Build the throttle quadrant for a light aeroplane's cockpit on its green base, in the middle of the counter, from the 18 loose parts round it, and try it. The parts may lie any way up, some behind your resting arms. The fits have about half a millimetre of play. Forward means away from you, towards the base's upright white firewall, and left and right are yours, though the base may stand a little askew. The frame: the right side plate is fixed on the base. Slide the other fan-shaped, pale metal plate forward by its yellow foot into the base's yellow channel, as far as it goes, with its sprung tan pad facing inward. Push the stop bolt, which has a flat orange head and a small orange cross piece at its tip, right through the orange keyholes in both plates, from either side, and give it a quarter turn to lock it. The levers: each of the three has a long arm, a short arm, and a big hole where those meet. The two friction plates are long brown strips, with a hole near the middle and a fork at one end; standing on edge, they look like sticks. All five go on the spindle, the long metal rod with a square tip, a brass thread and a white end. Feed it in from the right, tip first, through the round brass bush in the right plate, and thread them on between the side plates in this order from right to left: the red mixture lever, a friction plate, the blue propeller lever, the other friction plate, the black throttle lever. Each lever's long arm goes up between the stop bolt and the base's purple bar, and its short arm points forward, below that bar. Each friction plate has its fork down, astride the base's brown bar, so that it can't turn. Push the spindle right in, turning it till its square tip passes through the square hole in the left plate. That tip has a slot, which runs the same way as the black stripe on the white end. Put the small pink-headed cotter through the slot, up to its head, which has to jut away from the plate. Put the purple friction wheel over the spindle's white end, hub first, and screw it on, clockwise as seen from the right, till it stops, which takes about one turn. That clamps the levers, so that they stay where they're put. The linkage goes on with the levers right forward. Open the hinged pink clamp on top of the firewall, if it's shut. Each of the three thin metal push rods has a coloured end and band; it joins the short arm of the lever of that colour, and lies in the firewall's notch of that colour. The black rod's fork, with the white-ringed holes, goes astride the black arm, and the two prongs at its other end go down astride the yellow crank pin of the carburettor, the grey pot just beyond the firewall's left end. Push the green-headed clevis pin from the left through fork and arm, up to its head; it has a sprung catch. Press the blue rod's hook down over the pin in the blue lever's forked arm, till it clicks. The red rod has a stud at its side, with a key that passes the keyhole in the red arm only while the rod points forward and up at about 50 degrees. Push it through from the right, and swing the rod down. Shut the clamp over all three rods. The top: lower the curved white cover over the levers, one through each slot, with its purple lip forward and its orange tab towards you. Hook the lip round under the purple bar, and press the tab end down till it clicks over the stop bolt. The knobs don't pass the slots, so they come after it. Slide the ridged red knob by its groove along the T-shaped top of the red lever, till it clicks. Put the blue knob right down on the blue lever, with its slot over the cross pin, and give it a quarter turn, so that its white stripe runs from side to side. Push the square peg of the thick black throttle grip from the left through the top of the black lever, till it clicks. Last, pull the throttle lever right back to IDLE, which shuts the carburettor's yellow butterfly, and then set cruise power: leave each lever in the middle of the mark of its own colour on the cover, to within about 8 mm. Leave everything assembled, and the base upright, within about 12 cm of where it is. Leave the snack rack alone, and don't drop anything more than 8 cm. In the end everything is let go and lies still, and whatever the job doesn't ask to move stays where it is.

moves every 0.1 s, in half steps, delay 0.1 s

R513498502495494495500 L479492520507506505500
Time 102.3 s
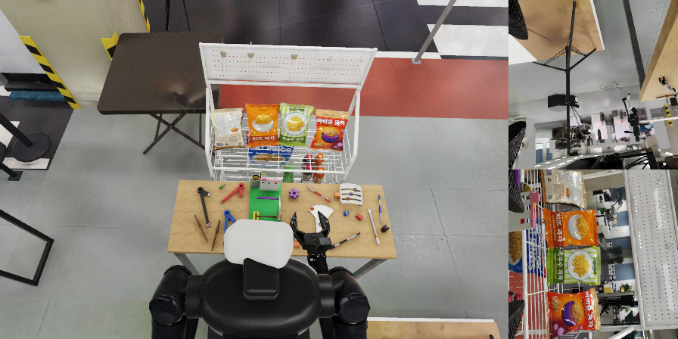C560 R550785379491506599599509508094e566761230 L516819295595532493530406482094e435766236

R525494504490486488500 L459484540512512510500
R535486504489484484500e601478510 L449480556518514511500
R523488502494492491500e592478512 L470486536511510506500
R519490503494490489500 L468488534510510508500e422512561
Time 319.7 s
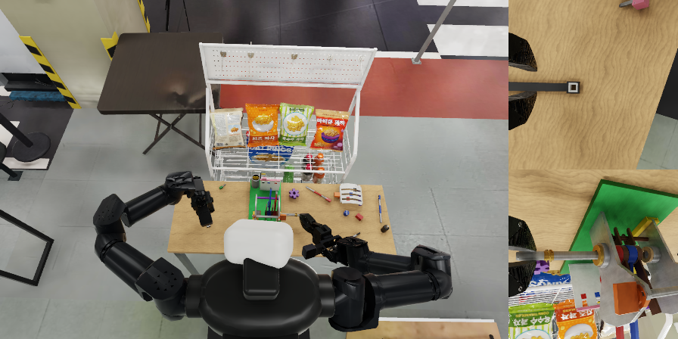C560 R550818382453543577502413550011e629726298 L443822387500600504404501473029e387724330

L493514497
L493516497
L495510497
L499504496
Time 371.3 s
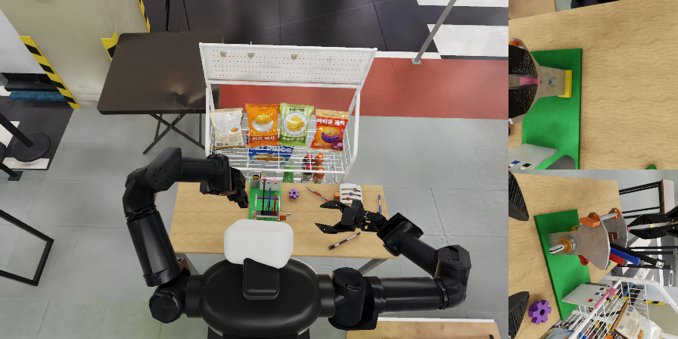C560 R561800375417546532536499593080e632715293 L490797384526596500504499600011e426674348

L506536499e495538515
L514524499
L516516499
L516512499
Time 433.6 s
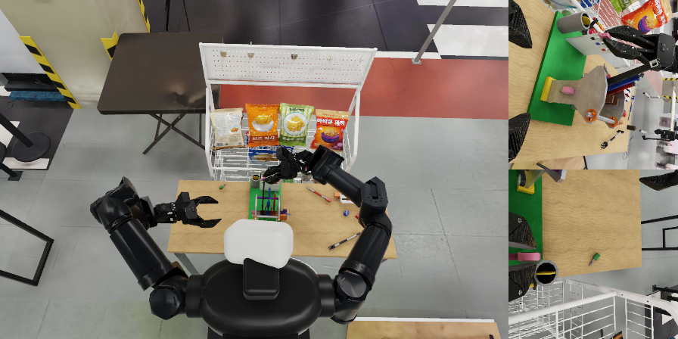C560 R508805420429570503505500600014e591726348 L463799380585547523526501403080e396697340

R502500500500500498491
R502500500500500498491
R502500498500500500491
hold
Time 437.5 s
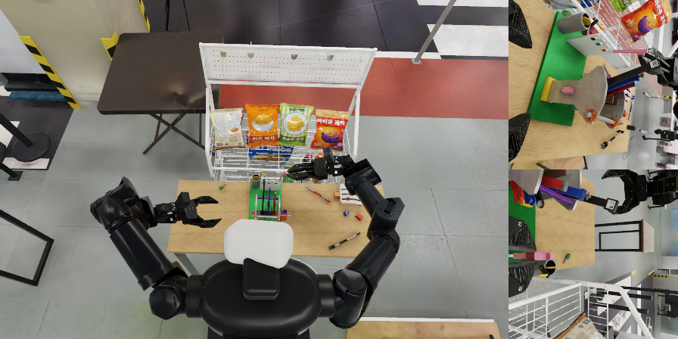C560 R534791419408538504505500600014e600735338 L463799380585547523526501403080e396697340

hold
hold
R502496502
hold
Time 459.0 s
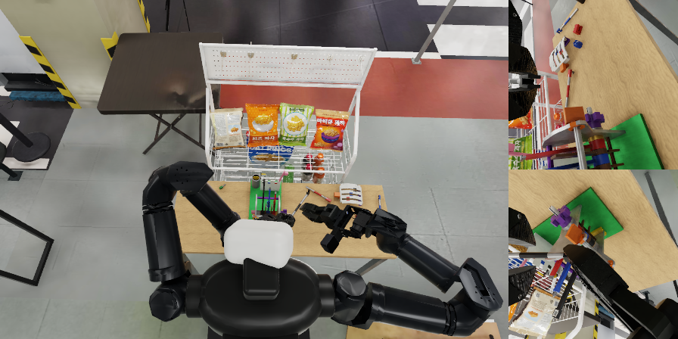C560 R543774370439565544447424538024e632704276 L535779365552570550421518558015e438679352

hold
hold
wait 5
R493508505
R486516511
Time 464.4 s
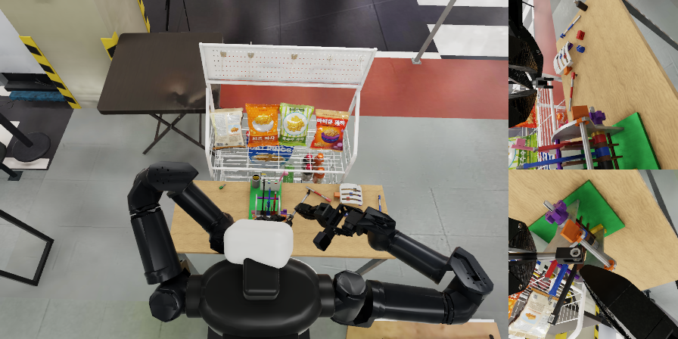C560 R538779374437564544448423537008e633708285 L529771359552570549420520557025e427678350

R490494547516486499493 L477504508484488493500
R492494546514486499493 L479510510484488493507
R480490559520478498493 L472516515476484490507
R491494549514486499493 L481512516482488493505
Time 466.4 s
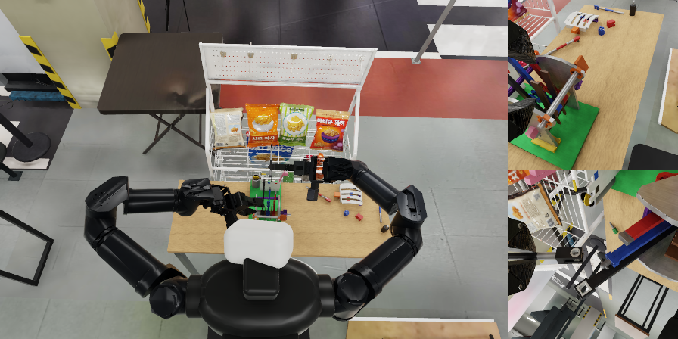C560 R512775419414542528449424459008e611717336 L503783376561577519427564476048e389698334

R471558497492500499493 L466518527471480487505
R488560492489502498493 L466518527471478487506
R495562485487502498493 L466518527471478487505
R501566486486500499493 L466518527471478487506
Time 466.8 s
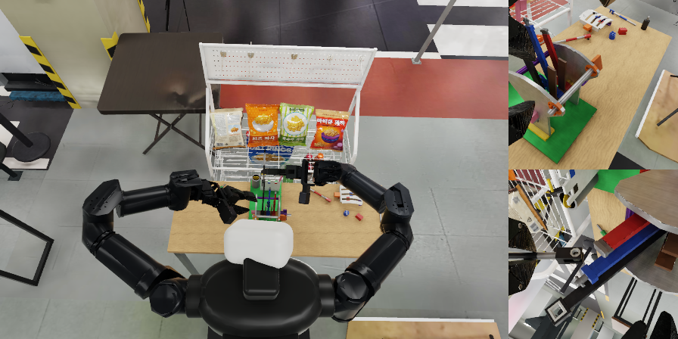C560 R506786418414544526449422464008e605721340 L496787381566574511438562452054e386702332

R501566484486500501493 L464518527471478487505
R502564489484502501493 L464518525471480487506
R502568491482500499493 L464520525471480487505
R503566493484500499493 L464520525471478487506
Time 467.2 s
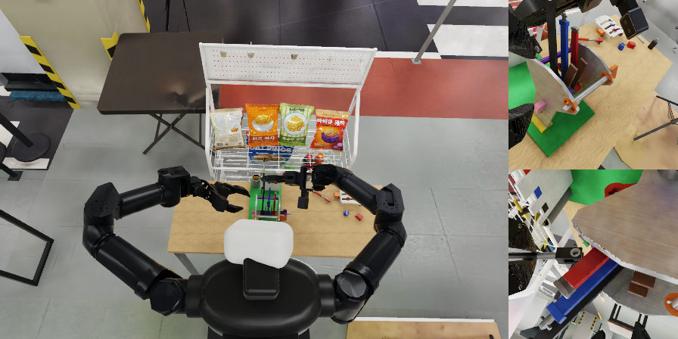C560 R506799415413546519450417474008e601726342 L488790387573568506455554429060e385707331

R505566495484502499493 L466520525472478489505
R505544495489502498493e474508515 L466520525472480489506
R504518499e489496508 L466518525471480487500
R503504504 L466520525471480487506
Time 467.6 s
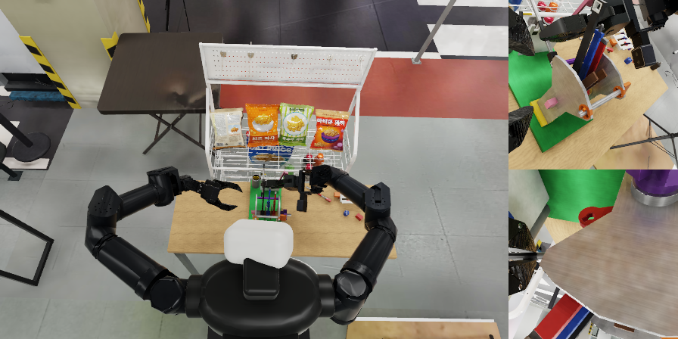C560 R506807414414548517450416481008e596729345 L482793391577563503469543415066e385711331

L466520525471480487505
L468520524471480487506
L468520524469480487505
L469518522473482489506
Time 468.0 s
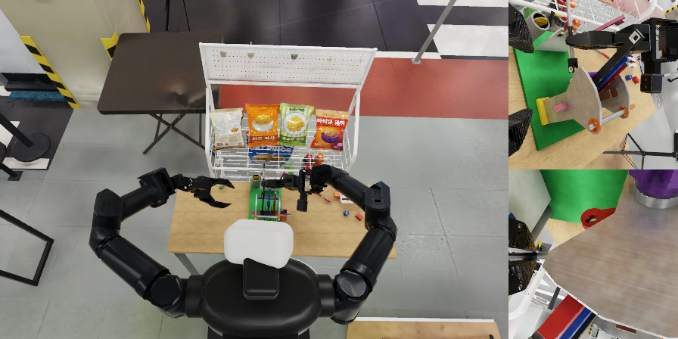C560 R506807414414548517449416480008e596728345 L475797396583556502485525404071e386717331

L475516519478484490505
L481512516482488493500
L489508508491492496500
L491506508491494496500
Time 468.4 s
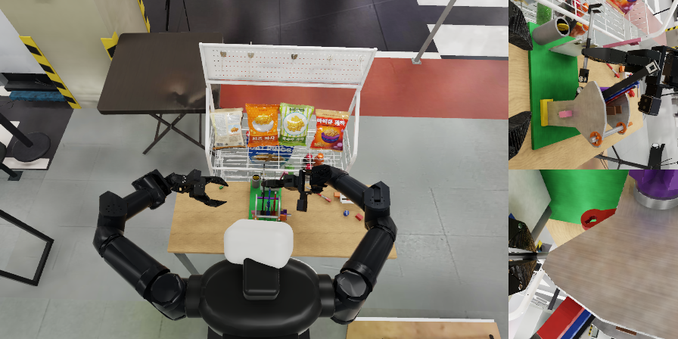C560 R506808414414548517449416480008e596728345 L470800400586551503496512401076e387721332

L491506508489494496500
L490506510491492496500
L491506508491494496500
L489508506491494496500
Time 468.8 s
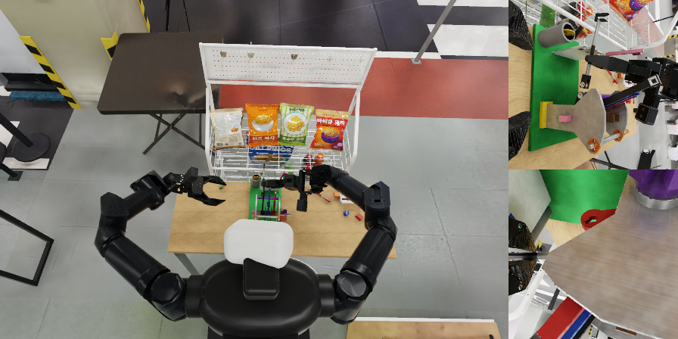C560 R506808415414548517449416480008e596728345 L468801401587548504501505400077e388722332

L491506508491494496500
L494506503494496499500
hold
hold
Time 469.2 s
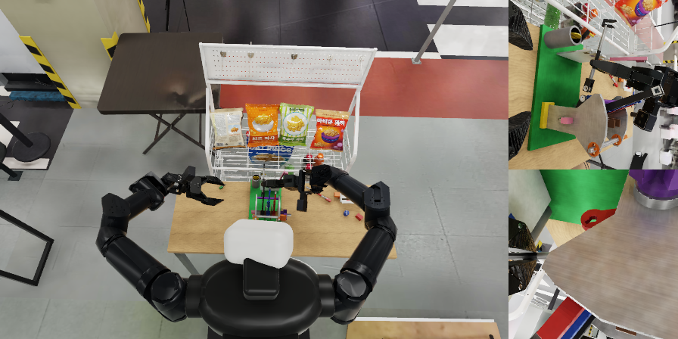C560 R506808415414548517449416480008e596728345 L466802402588547504505500400077e388723332

hold
hold
R501504496
R500508490
R502508487
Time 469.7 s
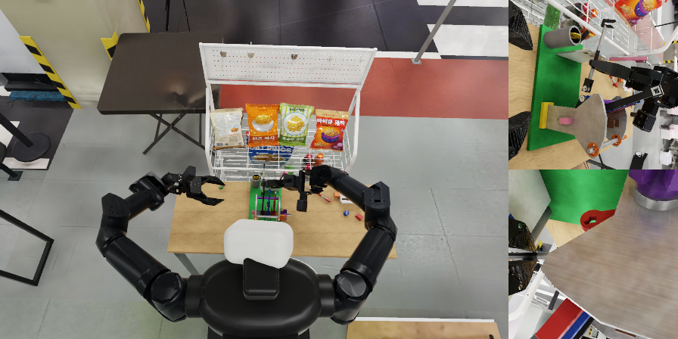C560 R506808414414548517449416480008e596728345 L467802402588547504505500400077e388723332

R503504493
hold
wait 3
R504498499
hold
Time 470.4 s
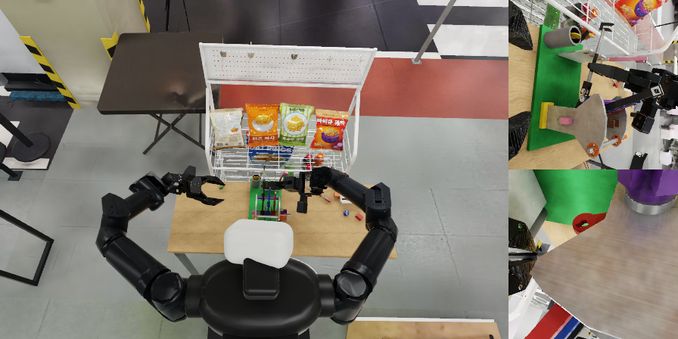C560 R507809413414548517449416480008e596729344 L467802402588547504505500400077e388723332

hold
hold
hold
R498498500
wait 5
R497502494
R496504489
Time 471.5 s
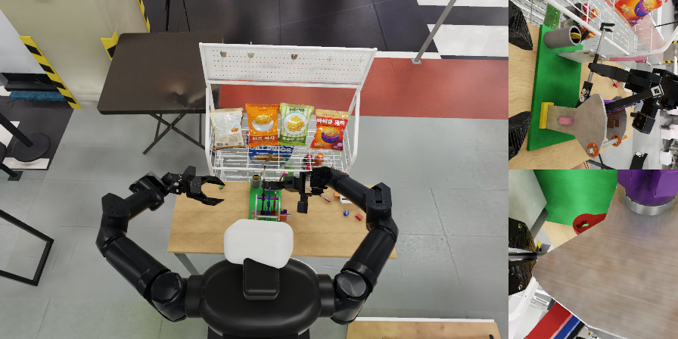C560 R507809413414548517449416480008e597728344 L467802402588547504505500400077e388723332

R498504490
R500504488
R500504488
R499504492
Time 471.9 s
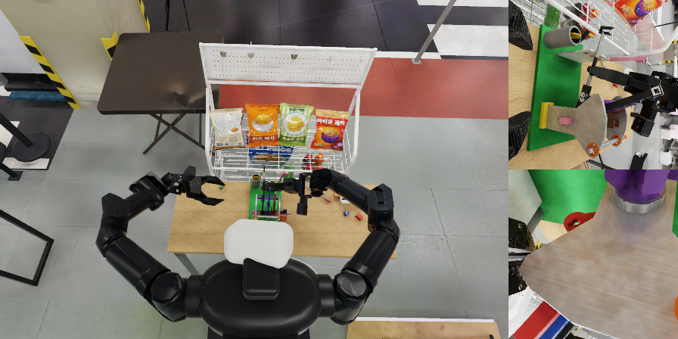C560 R506809411414548517449416480008e598729343 L467802402588547504505500400077e388723332

R499504492
R500506488
R498506488
R499504494
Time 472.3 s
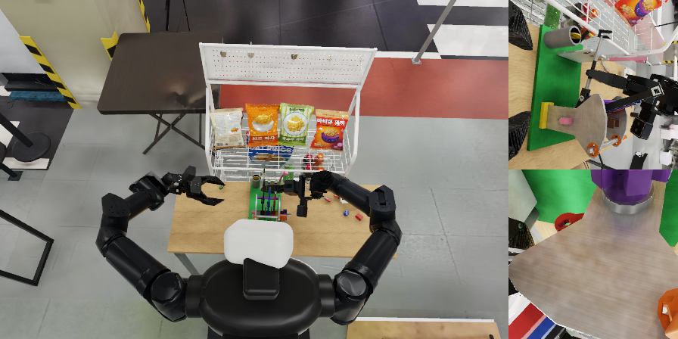C560 R506810409414548517449416480008e599729342 L467802402588547504505500400077e388723332

hold
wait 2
R500506500490500500493
R500510500482500501493
R501510506480500502493
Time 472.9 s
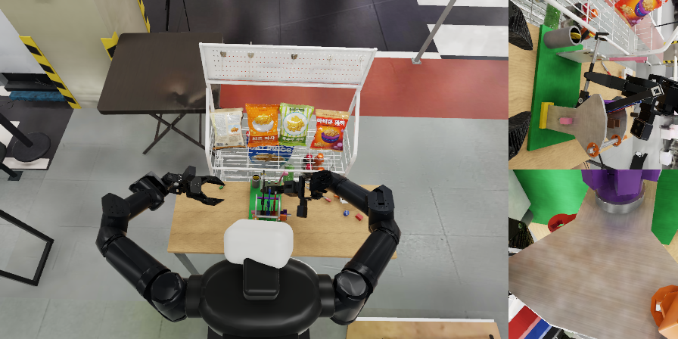C560 R506811408414549514449415485008e598729343 L467802402588547504505500400077e388723332

R501510508480500502493
R502506510490502500493
R500500500500500500493
R500500500500500500493
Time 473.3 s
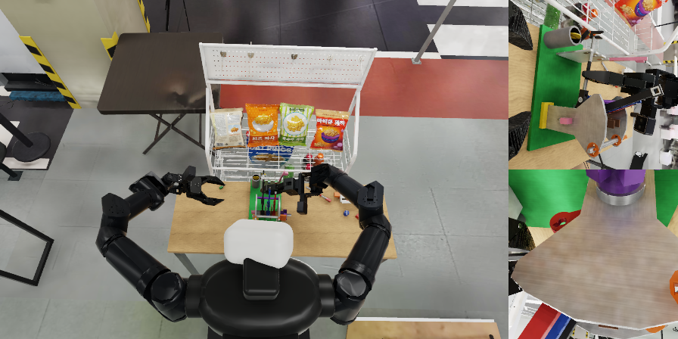C560 R506812409413549509450414493008e592730347 L467802402588547504505500400077e388723332

hold
hold
hold
hold
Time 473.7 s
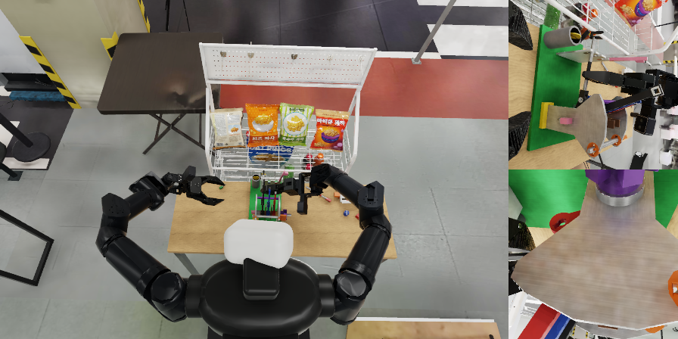C560 R506812408413549509450413493008e592730347 L467802402588547504505500400077e388723332

R501502504496500501493
R503504506494500501493
R503506506
R503506504
R502506502
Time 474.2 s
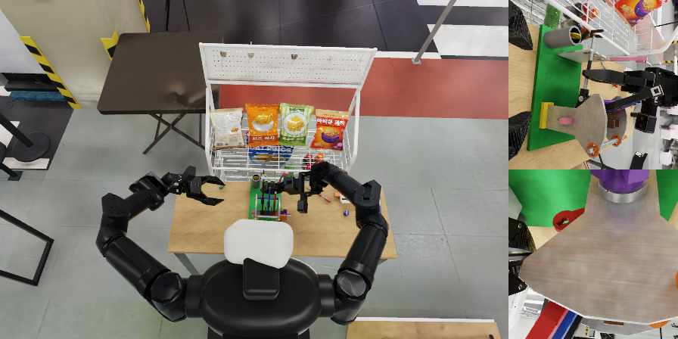C560 R506812409413548508452413495008e589730348 L467802402588547504505500400077e388723332

R502506500
R504506499
R504504499
R502504500
R502506500
R504508499
R504510497
R502510498
R504510497
R504508497
R504508497
R504510497
R504510497
R504508497
R504508497
R502500500512500498493 L506472499501488492500
R502490500524502498493 L514446497501476484500
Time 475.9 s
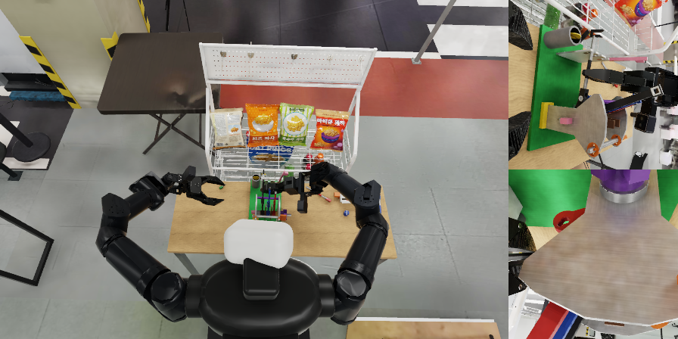C560 R506812410413548509451413494008e590730347 L467801402589546506507500400077e387723331

R497480505516500501493 L519434494502472479491
R497480515509498502493 L523430494502472479491
R499476529506500501493 L523430492503474481487
R500472531506500501493 L523430494505474481491
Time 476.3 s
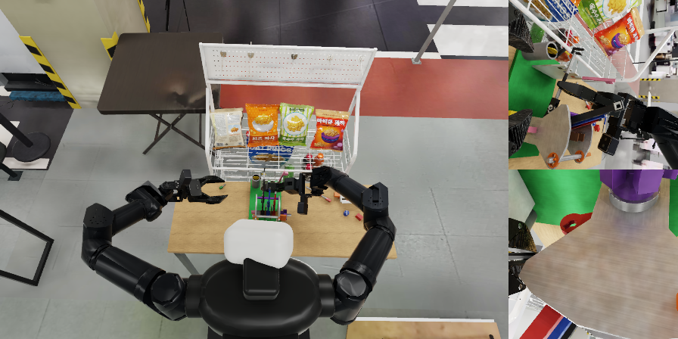C560 R506810411413548514451414485008e595729345 L470788402590534526528499404070e379720321

R498454523510500500493 L521432494502474479488
R501444514516500499493 L521432492502474479491
R500432512518500501493 L521432492502474479488
R498430509516500501493 L523434490502474479492
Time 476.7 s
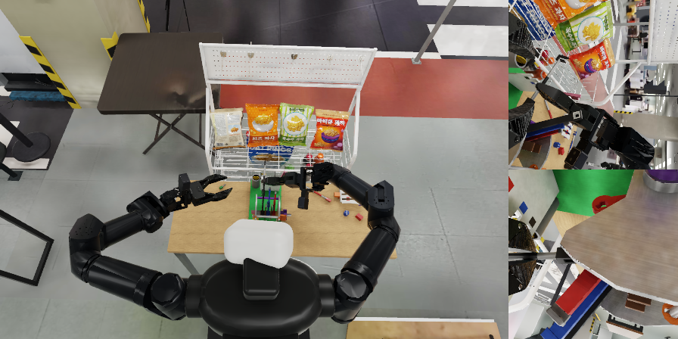C560 R507801416413547518450416478008e598725344 L473774401587520545547497412057e374718312

R497424515518500501493 L521436490503472481488
R497424519518498499493 L521436490503474481491
R503422518516498499493e519460492 L523434490502474479488
R511424516516500499493 L521436490502474479492
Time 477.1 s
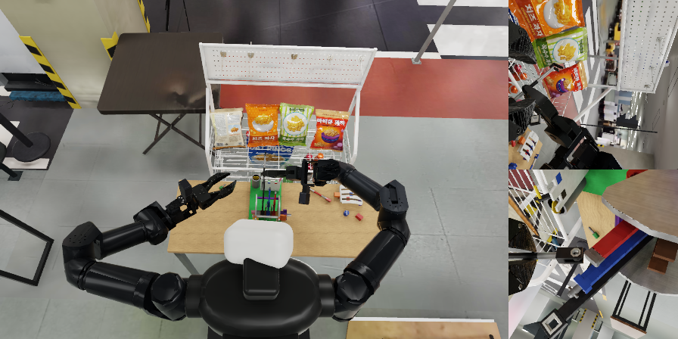C560 R506786419413544523450419468008e604719341 L477761401577508564564491424045e373718307

R534436506510502500493 L522436488503476481489
R552444496 L523436490503474481491
R544436496498504500493 L519460490502486487494
R526426497494508501493 L513490492
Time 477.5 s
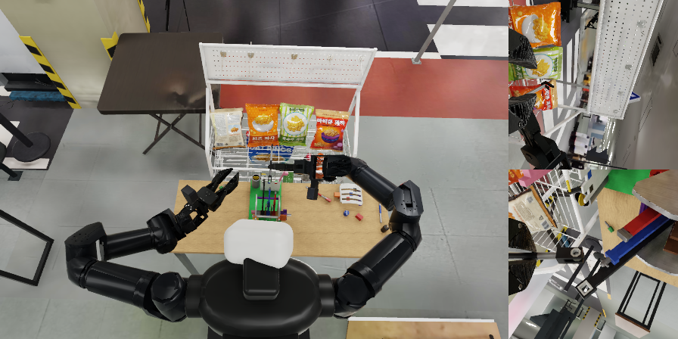C560 R514773419414543527450421465008e610713337 L480748399563497577576483437034e373719308

R509448496
R496452499496508499493
R483442495490512500493
R477424496492512501493
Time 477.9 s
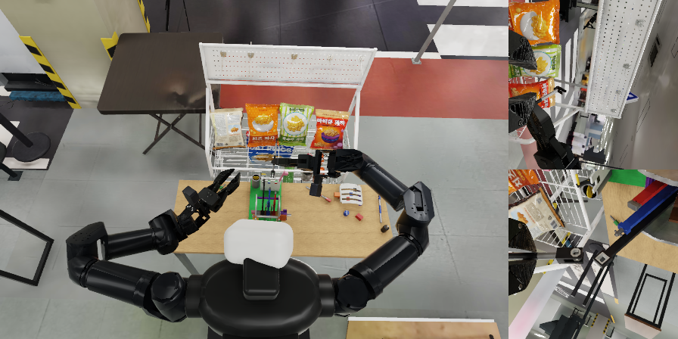C560 R514760418416545530447419474008e613708334 L481748399563497577576482437033e373720308

R473434499488518500493e508468490
R465438496482524501493e507470493
R464468492480526500493
R466490492480526500493
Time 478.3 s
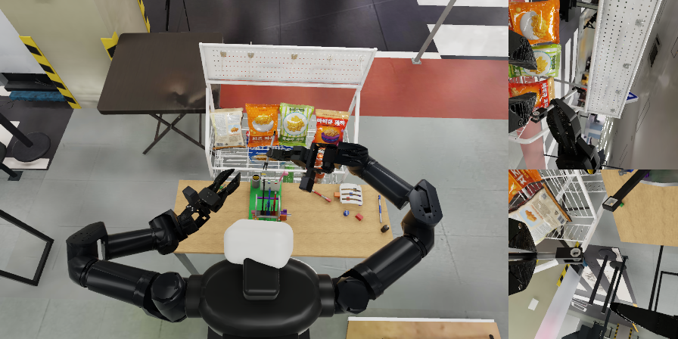C560 R509749419421548538445417491008e614704333 L481748399563497577576482437033e373720309

R466498490478528500493
R464496490478528500493
R457496488480524500493
R462496491484522501493
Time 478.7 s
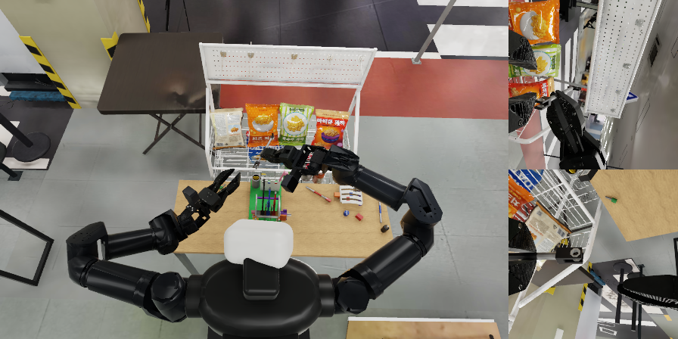C560 R503749418430556545446418518008e613703334 L481748399563497577576482437033e373720309

R470496491488516500493
R477498494490512500493
R479496498492510501493
R483496497494508501493
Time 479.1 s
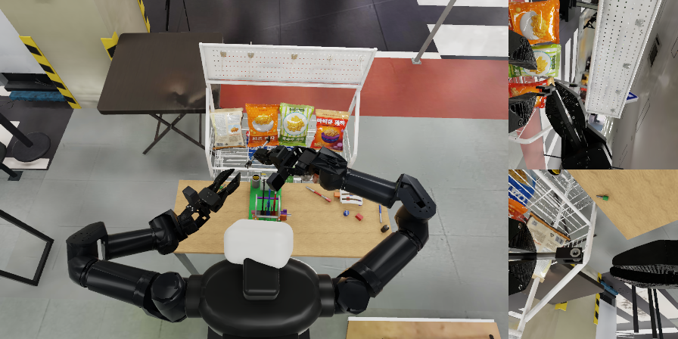C560 R497749417436560548450420532008e610702337 L481748399563497577576482437033e373720309

R485498497494508499493
R485498497494508499493
R483496497496508501493
R487496498496506501493
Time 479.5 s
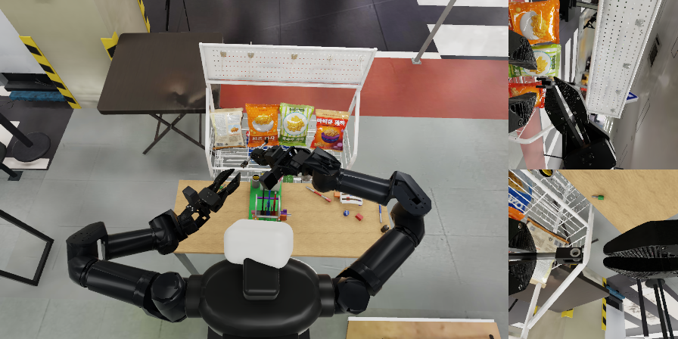C560 R494749416439562549452422539008e607701340 L481748399563497577576482437033e373720309

R491496498
R498496502
hold
hold
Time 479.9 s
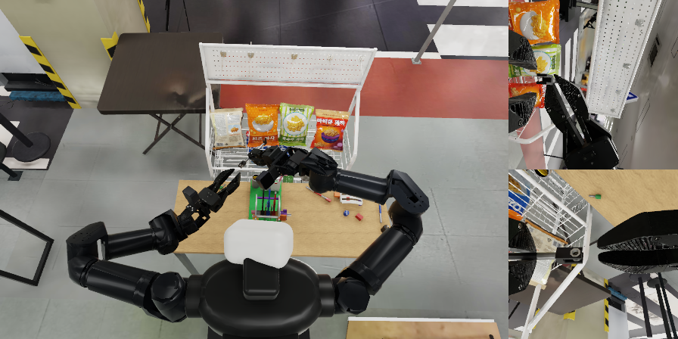C560 R492749416440563549453422541008e606701341 L481748399563497577576482437033e373720309

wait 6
L508498513499502504500
L515498524499504506500
L515490524
L512494518501502504500
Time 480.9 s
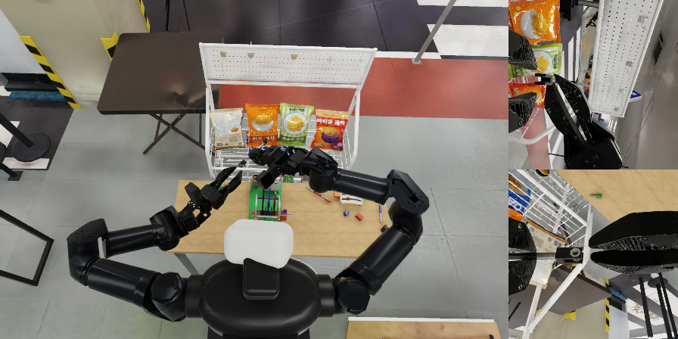C560 R493749416440563549453422541008e606701341 L483748402564499576575483436033e374719311

L511496516
L509494515500502502500
L508498513
L506498509500500502500
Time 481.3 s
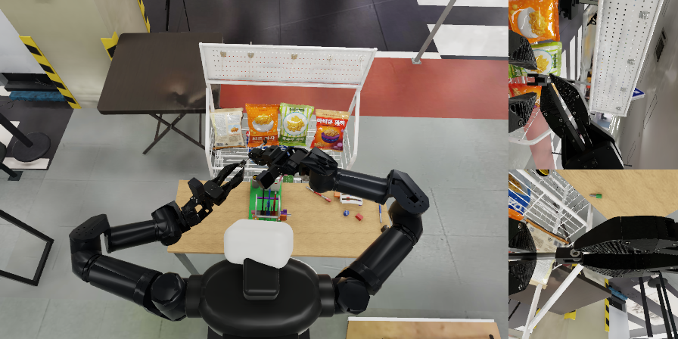C560 R493749416440563549453422541008e606701341 L485747405565500576575485435033e375719313

L508498509
L508498511
L506498509
L501498506
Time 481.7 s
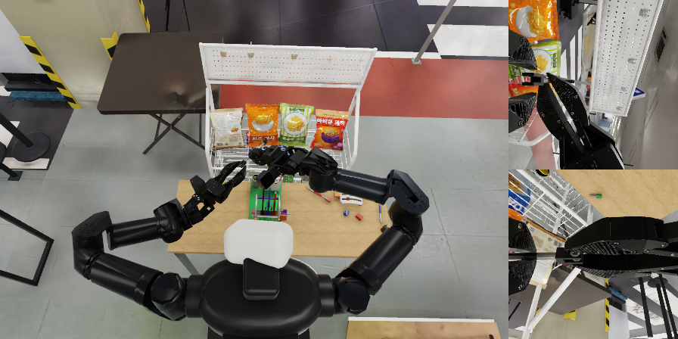C560 R493749416440563549453422541008e606701341 L486747406565500576575485435033e376719315

hold
L500498502500500502467
L500500500500500502467
L500498500500500500477
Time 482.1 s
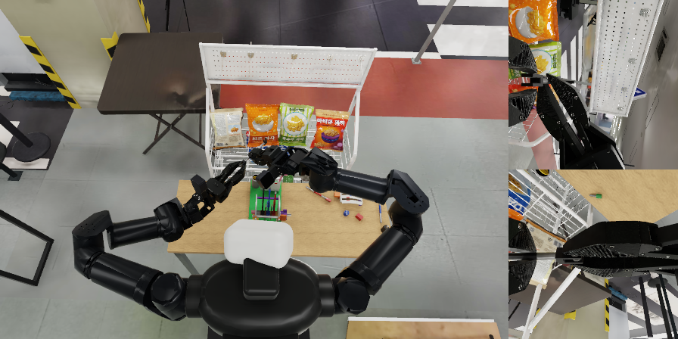C560 R493749416440563549453422541008e606701341 L486747407565501576575486436015e376718316

L502498498500502500486
L502498498500502500486
L502498500500502500486
hold
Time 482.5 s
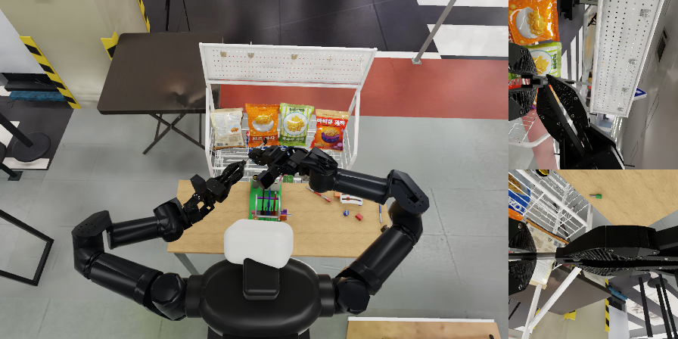C560 R493749416440563549453422541008e606701341 L486747407565501576575486435015e376718316

hold
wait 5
R500500498500500500523
R500500498500500500523
R500500500500500500519
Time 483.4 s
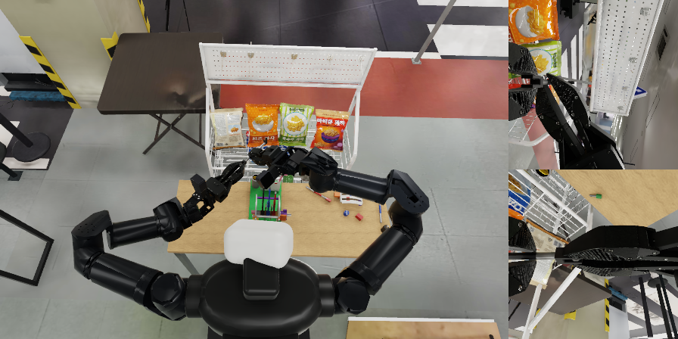C560 R492749416440563549453422541016e606701341 L486747407566501575574486435015e376718316

R500500502500500500509
hold
hold
hold
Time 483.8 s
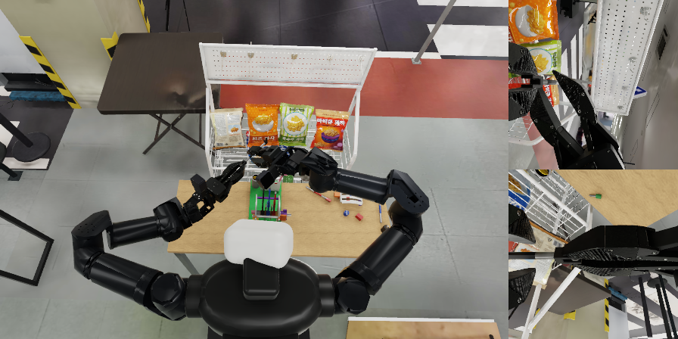C560 R492749416440563549453422541030e606701341 L486747407566501575574486435015e376718316

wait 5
L500500500518500523490
L500500500539500546490
L496498503546500550490
L496500501546500552490
L496500501544500553490
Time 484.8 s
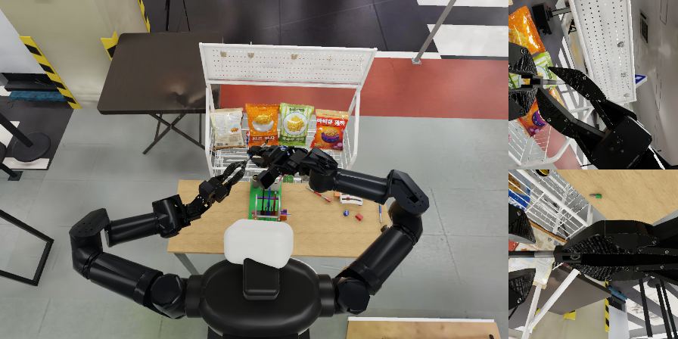C560 R492749416440563549453422541030e606701341 L487747407566501575572527436015e376716316

L500496500544500551490
L500496500546500550490
L500498500546502552490
L500498500544500553490
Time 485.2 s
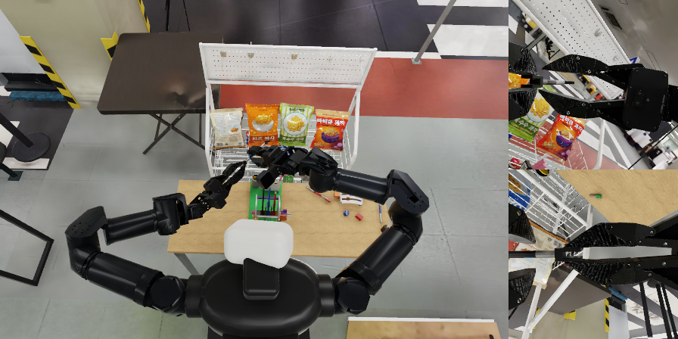C560 R492749416440563549453422541030e606701341 L486747407566501576552572454015e376713316

L502498498544500551490
L505498495544502551490
L502502498544502553490
L502500498544502553490
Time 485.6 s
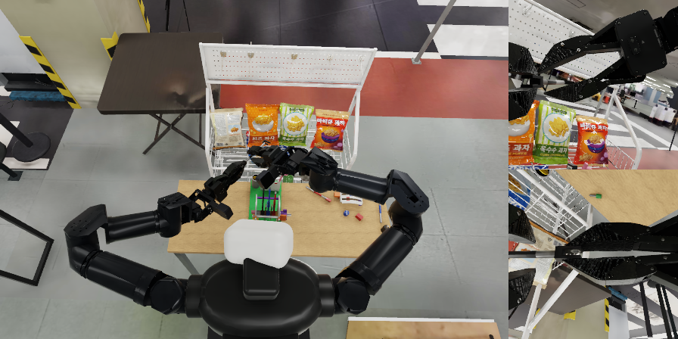C560 R492749416440563549453422541030e606701341 L486746407565501576513598488015e376710317

L502502498544500553490
L503502495544500551490
L503502495542502551490
L500504498542502553490e520466533
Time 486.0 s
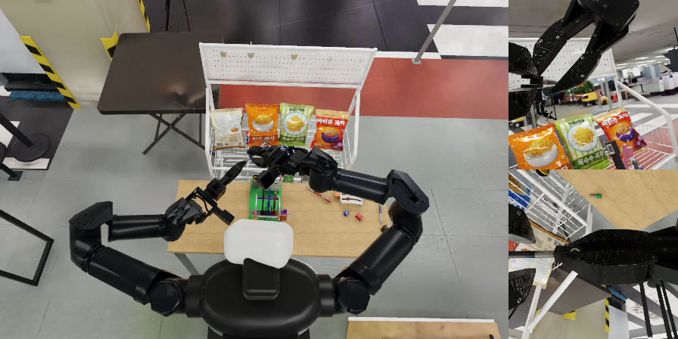C560 R492749416440563549453422541030e606701341 L487745407565501576479596517015e378707321

L498502498544500553490e528460540
L500506498544500553490
L498508498544500553490
L496506501544500553490
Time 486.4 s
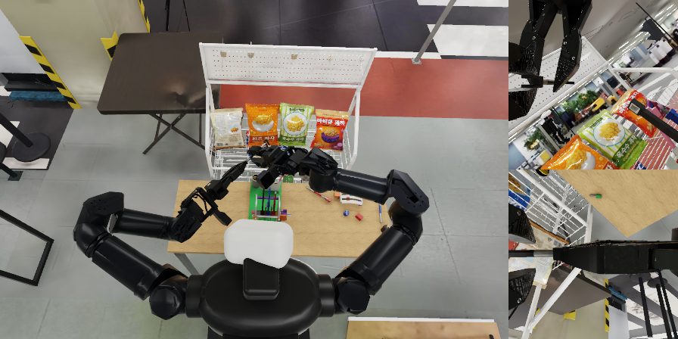C560 R492749416440563549453422541030e606701341 L487745406565501576445570546015e384699329

L496506501544500553490
L496506501545500555490
L498506500545502555490
L496500501526502530490e516482507
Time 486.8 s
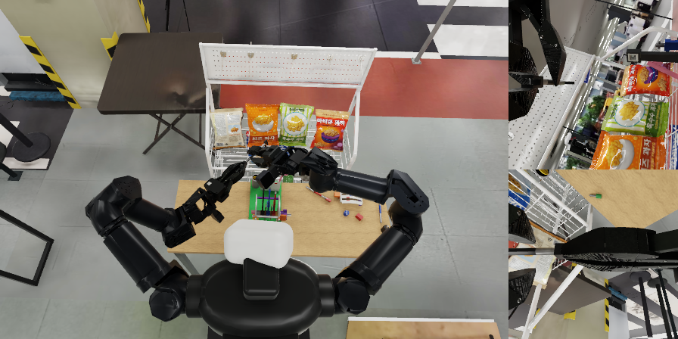C560 R492749416440563549453422541030e606701341 L488746406565501576426525562015e395690338

L496500503507500507490e491500494
hold
hold
hold
